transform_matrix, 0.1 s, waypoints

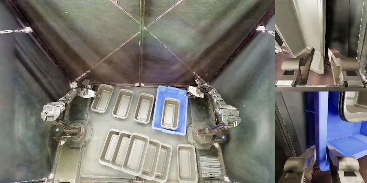R 306 -383 82, 14 48 -86, 14 85 50, 18. L 309 361 48, 31 -55 -78, 23 84 -50, 28. Camera -237 15 1239, 44 0 -90, 2 -100 1
right matrix: -0.980 0.137 0.145 0.306 0.191 0.854 0.484 -0.383 -0.057 0.502 -0.863 0.082; gripper: 0.018
left matrix: -0.924 0.227 0.308 0.309 0.022 0.835 -0.550 0.361 -0.382 -0.501 -0.777 0.048; gripper: 0.028

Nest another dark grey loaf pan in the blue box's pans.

right matrix: -0.980 0.140 0.137 0.306 0.190 0.853 0.486 -0.382 -0.049 0.503 -0.863 0.082; gripper: 0.000
left matrix: -0.932 0.217 0.289 0.303 0.023 0.833 -0.552 0.355 -0.361 -0.508 -0.782 0.039; gripper: 0.000
